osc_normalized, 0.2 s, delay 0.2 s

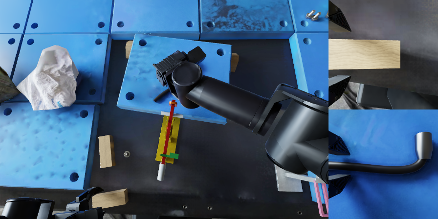R 432 25 75, 9 2 -100, -79 -60 -9, 37. L -59 307 -13, 5 -23 -97, -98 -20 0, 80. Camera 161 19 764, 24 4 -97, 4 -100 -4

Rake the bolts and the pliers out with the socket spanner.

[0.004, 0.011, 0.006, 0.004, -0.003, 0.001, 0.29, -0.001, 0.000, 0.000, 0.000, 0.000, 0.000, -0.55]
